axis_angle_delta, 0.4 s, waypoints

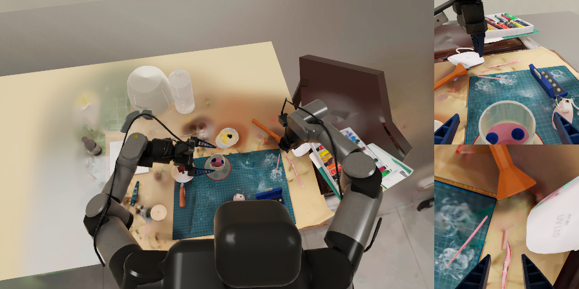R 470 -274 79, -1 -2 -100, 40 -91 2, 30. L 410 50 169, -7 -97 -24, -100 8 -1, 88. Camera 19 37 1217, 39 -1 -92, -3 -100 -1

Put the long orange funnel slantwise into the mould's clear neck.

right position: 6.4 4.1 1.5; rotation: 0.21 -0.68 0.70 25.1; gripper: 3.1
left position: 0.0 0.4 1.0; rotation: -0.87 -0.48 0.09 0.3; gripper: 8.8
